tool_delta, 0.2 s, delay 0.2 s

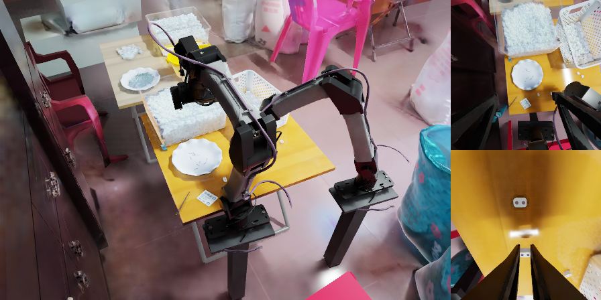R 125 958 859, -2 100 1, -38 -2 93, 15. L -96 672 845, -16 88 45, 95 1 31, 90. Camera 991, 0 72 69, 100 1 0

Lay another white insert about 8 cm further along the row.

R495496517502497500498 L500500500
